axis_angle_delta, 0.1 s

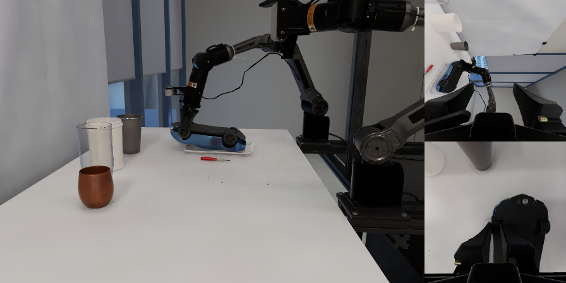R 459 -156 93, 27 1 -96, -6 -100 -3, 17. L 218 127 397, 73 -69 -3, -1 -5 100, 83. Camera 273 1023 321, 8 -97 -23, -100 -8 0

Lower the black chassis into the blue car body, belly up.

right position: 0.1 0.0 -1.0; rotation: -0.32 0.95 -0.01 0.4; gripper: 0.0
left rotation: -0.10 -0.97 0.23 0.1; gripper: 8.4
